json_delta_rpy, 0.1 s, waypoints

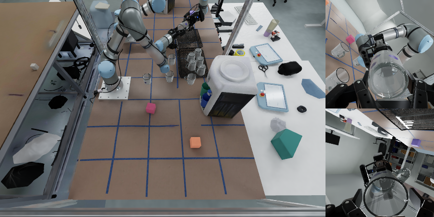R 580 43 284, 64 77 0, -73 61 -31, 87. L 606 74 284, -64 -77 0, -41 34 85, 66. Camera 432 -1123 1004, -2 48 -88, 100 0 -2

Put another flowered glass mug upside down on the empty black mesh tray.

{"right": {"position": {"x": 1.9, "y": 2.7, "z": 0.6}, "rotation": {"roll": -0.1, "pitch": -0.1, "yaw": -0.2}, "grip": 1.00}, "left": {"position": {"x": -2.1, "y": -1.7, "z": -0.2}, "rotation": {"roll": 0.8, "pitch": 0.0, "yaw": 0.1}, "grip": 0.30}}
